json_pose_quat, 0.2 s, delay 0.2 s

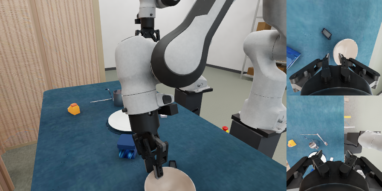R 329 -244 305, -1 2 -100, -100 -1 1, 85. L 575 352 64, -6 33 -94, -19 92 34, 33. Camera 723 638 398, -36 -86 -37, -92 38 0
{"right": {"position": [0.329, -0.244, 0.305], "rotation": [0.002, -0.711, 0.703, 0.010], "gripper": 0.085}, "left": {"position": [0.575, 0.352, 0.064], "rotation": [0.015, 0.097, -0.980, -0.172], "gripper": 0.033}}

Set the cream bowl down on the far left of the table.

{"left": {"position": [0.577, 0.329, 0.127], "gripper": 0.046}}
